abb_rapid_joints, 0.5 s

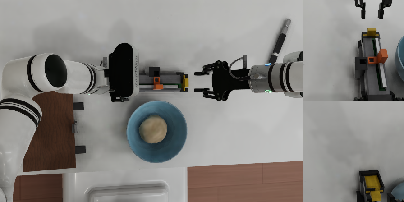R joints 56 86 16 53 -43 43 90, 346 -86 102, -2 54 -84, -100 -2 0, 32. L joints -46 -103 139 35 -113 -50 97, 341 82 45, 1 -54 -84, -100 -2 1, 44. Camera 303 205 854, 0 -22 -98, 1 -98 22
T_ROB_R: MoveAbsJ [56.1,86.2,15.6,53.3,-43.0,42.5,90.1], vmax, fine, tool0;
T_ROB_R: g_MoveTo 32.0;
T_ROB_L: MoveAbsJ [-45.6,-102.5,139.1,35.2,-112.6,-50.3,96.6], vmax, fine, tool0;
T_ROB_L: g_MoveTo 44.0;

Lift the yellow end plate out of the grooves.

T_ROB_R: MoveAbsJ [56.0,91.3,15.8,48.4,-43.2,42.0,88.8], vmax, fine, tool0;
T_ROB_R: g_MoveTo 32.5;
T_ROB_L: g_MoveTo 0.0;
